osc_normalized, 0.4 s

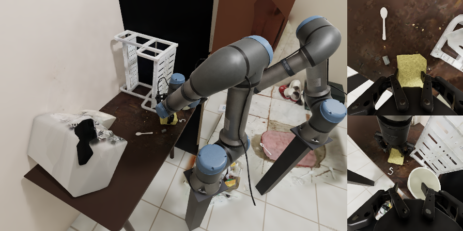R 461 208 107, 24 51 -82, 97 -11 22, 70. L 430 380 29, 5 17 -98, 96 -29 0, 61. Camera -300 661 905, 62 -27 -73, -39 -92 1

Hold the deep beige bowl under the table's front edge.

[0.030, 0.053, -0.091, -0.013, 0.004, -0.001, 0.21, 0.000, 0.000, 0.000, 0.000, 0.000, 0.000, 0.50]
